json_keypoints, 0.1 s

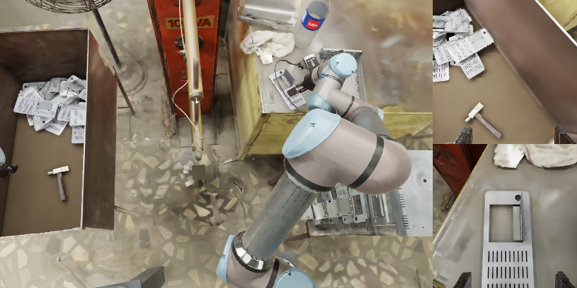R 674 -515 78, 25 8 -97, 32 -95 0, 87. L 489 514 228, 12 -30 -95, -66 -74 15, 87. Camera 179 -32 1147, 28 -10 -95, -17 -98 5
{"right": {"points": [644.2, -525.4, 193.7, 656.4, -464.5, 77.8, 691.1, -566.2, 77.9]}, "left": {"points": [475.1, 549.9, 341.8, 453.9, 474.8, 236.0, 524.5, 554.0, 220.0]}}

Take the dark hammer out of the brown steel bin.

{"right": {"points": [644.3, -525.3, 193.5, 656.3, -464.5, 77.6, 691.2, -566.2, 77.6]}, "left": {"points": [508.8, 557.0, 237.1, 496.4, 482.1, 129.8, 546.3, 575.5, 112.5]}}
